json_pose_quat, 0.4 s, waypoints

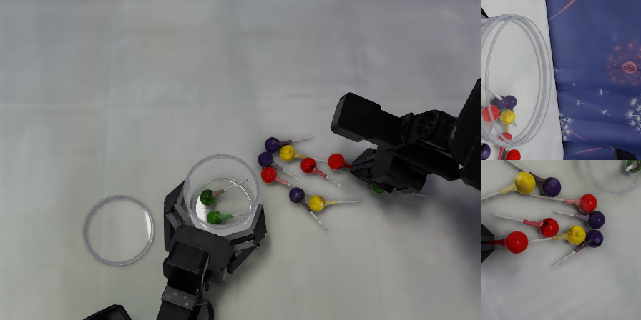R 388 -182 23, 12 32 -94, 94 -35 0, 3. L 358 18 51, 91 -37 -18, -37 -93 0, 99. Camera 157 8 862, 29 -1 -96, -5 -100 0
{"right": {"position": [0.388, -0.182, 0.023], "rotation": [0.099, -0.810, -0.559, -0.145], "gripper": 0.003}, "left": {"position": [0.358, 0.018, 0.051], "rotation": [0.121, 0.752, -0.147, 0.631], "gripper": 0.099}}

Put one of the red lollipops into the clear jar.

{"right": {"position": [0.390, -0.182, 0.083], "rotation": [0.099, -0.810, -0.559, -0.147], "gripper": 0.000}, "left": {"gripper": 0.079}}
